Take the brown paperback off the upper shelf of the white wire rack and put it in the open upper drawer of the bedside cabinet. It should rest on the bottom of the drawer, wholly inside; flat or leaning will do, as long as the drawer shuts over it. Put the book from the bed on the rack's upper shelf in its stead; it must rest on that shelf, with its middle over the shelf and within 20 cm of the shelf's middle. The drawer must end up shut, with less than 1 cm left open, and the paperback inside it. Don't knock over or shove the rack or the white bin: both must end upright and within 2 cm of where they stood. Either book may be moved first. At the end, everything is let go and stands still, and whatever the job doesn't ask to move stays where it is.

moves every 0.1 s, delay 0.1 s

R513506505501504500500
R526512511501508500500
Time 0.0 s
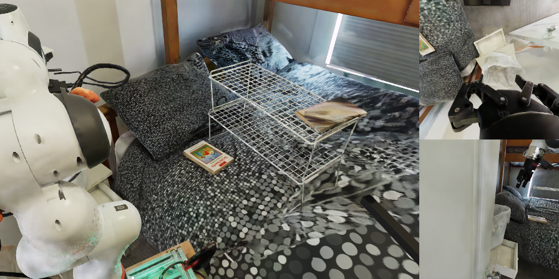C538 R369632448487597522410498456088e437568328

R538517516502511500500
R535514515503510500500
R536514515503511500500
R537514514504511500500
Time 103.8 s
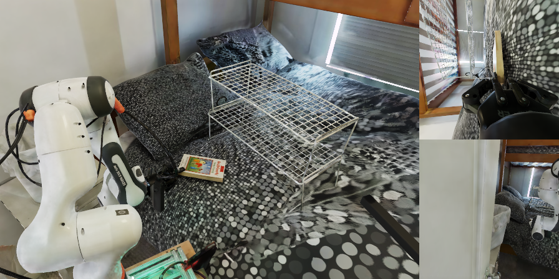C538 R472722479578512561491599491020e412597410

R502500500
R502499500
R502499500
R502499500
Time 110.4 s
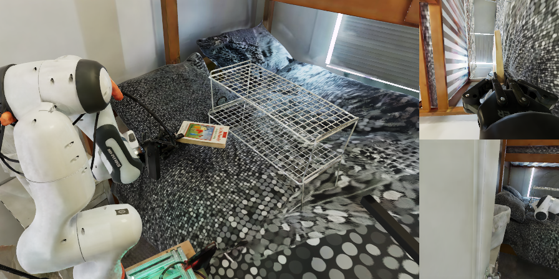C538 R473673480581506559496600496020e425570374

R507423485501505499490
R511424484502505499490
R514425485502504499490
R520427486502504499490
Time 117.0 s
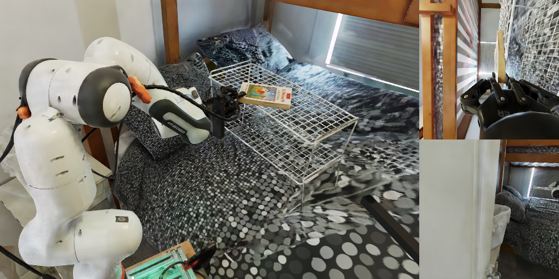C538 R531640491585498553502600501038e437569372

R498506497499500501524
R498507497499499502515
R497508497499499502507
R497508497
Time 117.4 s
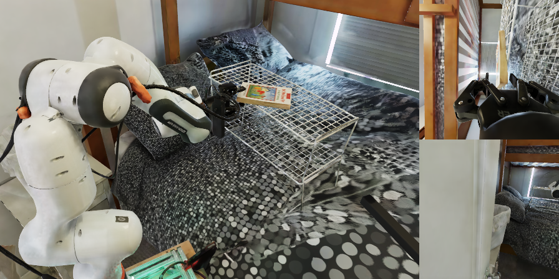C538 R532639491585497553502600502062e437569372

R497508497
R497508497
R497508497
R497508497
R497508497
R498506498
R498504499
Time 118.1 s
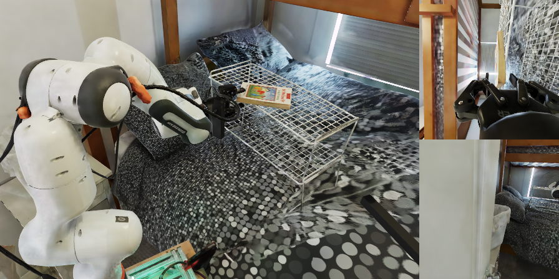C538 R531641491585498553501600501062e437569372

R499501499
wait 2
R493499496
R487499492
R480499487
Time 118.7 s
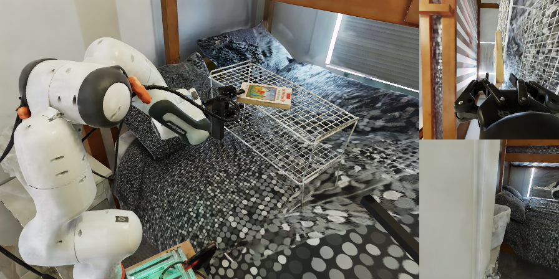C538 R530642491584499554500600501062e437569371

R477496484
R470494477
R463493472
R459490469
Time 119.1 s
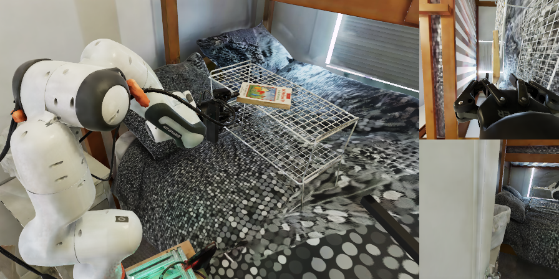C538 R523643487583500555499600501062e437568366

R461488468499502498500
R467487471499503498500
R468477470499503498500
R467468469498503499500
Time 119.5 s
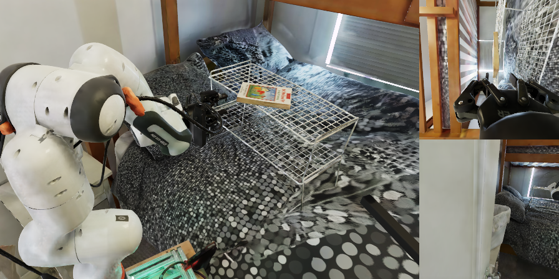C538 R513641481583499555500600502062e437566355

R475472475498503499500
R484480480
R493490485
R498497489499503499500
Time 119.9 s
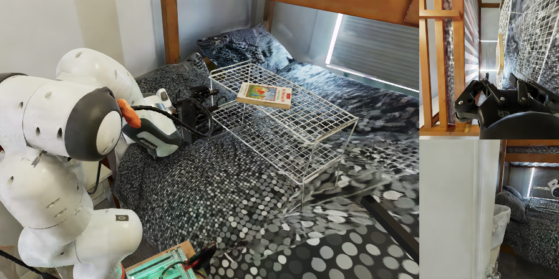C538 R507634477583499555499600502062e438565345

R499500493498503499500
R500500494498503498500
R500499495499503498500
R500498495499502499500
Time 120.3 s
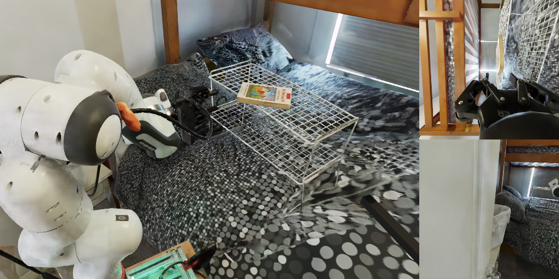C538 R507634476583499555500600502062e438565344

R499498496
R499498496
R499498496
R499498496
R499499496
R499499496
R500499497
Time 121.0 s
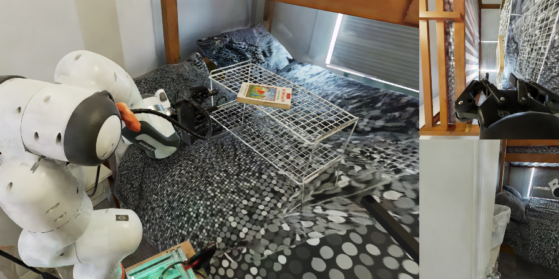C538 R507634476583499555500600501062e438565344

R501499497
R501499498
R501500498
R501500498
R501500498
R501500498
R501500498
R501500498
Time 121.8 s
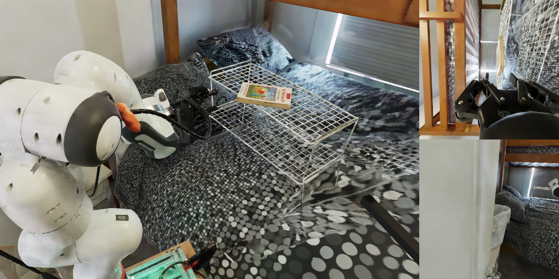C538 R506634476584499554500600501062e439566343

R502500498
R502500498
R502500499
hold
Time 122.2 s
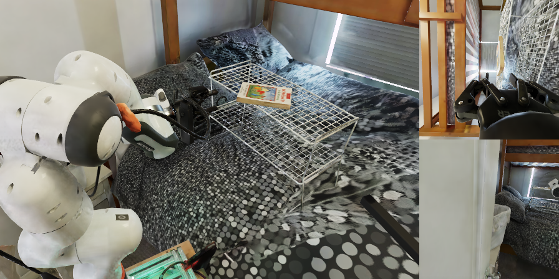C538 R507634475584499554500600501062e439566343

hold
hold
hold
hold
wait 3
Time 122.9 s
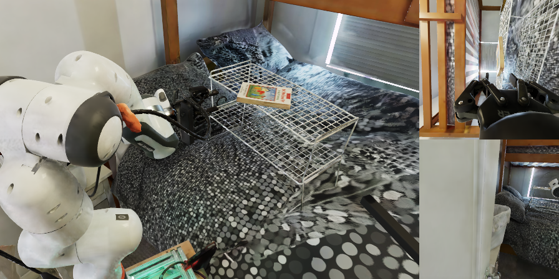C538 R507634475584499554500600501062e439566343

hold
hold
hold
hold
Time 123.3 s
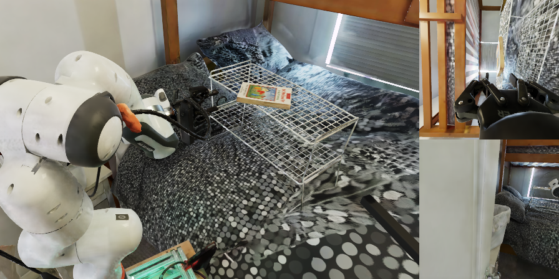C538 R507634475584499554500600501062e439566343

hold
hold
hold
hold
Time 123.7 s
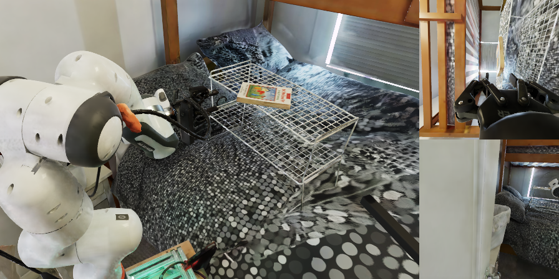C538 R507634475584499554500600501062e439566343

done
